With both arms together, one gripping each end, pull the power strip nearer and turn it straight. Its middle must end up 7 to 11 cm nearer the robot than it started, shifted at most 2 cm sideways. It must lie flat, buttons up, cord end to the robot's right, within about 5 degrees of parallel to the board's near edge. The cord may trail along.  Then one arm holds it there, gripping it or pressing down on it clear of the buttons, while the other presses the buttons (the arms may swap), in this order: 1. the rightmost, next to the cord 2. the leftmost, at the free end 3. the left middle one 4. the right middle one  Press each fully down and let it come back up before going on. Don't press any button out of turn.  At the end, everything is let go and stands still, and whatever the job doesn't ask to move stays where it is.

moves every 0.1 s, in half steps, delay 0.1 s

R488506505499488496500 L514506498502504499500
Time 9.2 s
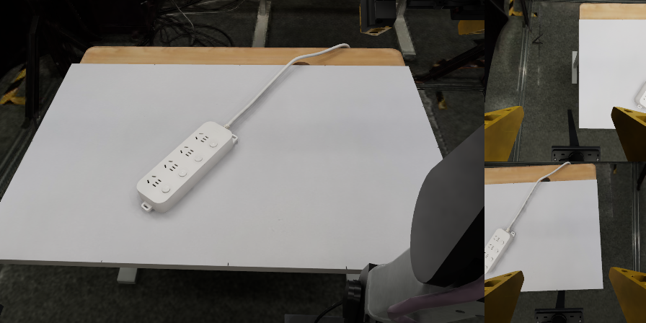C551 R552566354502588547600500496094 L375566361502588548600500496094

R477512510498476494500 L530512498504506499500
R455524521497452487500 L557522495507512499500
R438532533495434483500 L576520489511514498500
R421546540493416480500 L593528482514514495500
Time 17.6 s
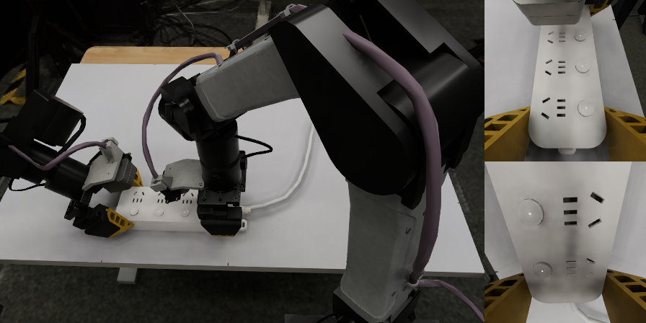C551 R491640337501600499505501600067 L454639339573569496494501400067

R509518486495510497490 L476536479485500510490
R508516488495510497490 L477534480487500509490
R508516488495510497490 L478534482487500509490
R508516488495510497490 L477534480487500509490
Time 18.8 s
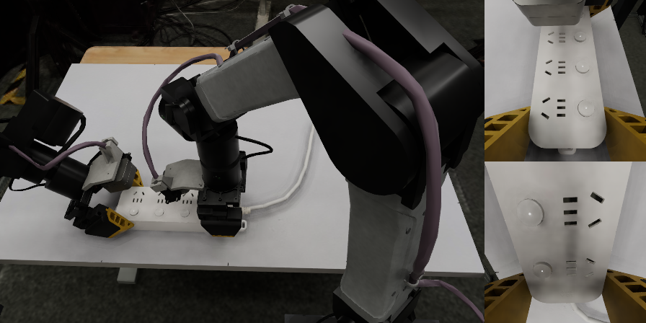C551 R491640337501600499505501600067 L454639339573568496494501400067

R508516488495510497490 L477534480487500509490
R508516488495510497490 L477534480487500509490
R508516488495510497490 L477534480487500509490
R508516488495510497490 L477534480487500509490
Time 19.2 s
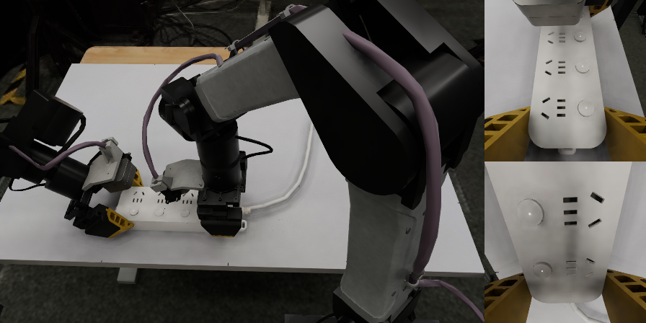C551 R491640337501600499505501600067 L454639339573568496494501400067

R508516488495510497490 L477534480487500509490
R508516488495510497490 L477534480487500509490
R508516488495510497490 L477534480487500509490
R509516486495510497490 L477534480487500509490
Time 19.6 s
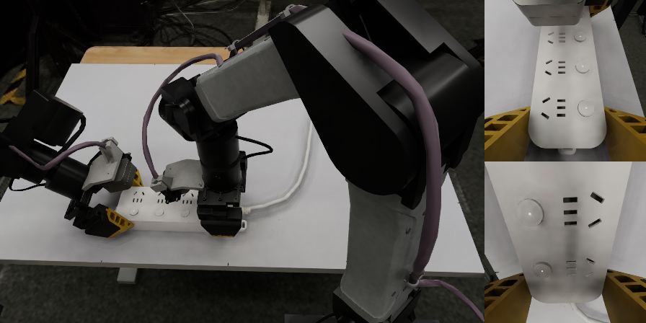C551 R491640337501600499505501600067 L454639339573568496494501400067

R508516488495510497490 L477534480487500509490
R508516488495510497490 L477534480487500509490
R508516488495510497490 L477534480487500509490
R508516488495510497490 L477534480487500509490
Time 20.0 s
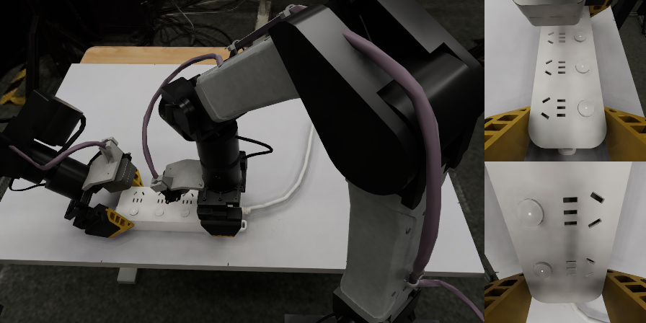C551 R491640337501600499505501600067 L454639339573568496494501400067

R508516488495510497490 L477534480487500509490
R508516488495510497490 L477534480487500509490
R508516488495510497490 L477534480487500509490
R508516488495510497490 L477534480487500509490
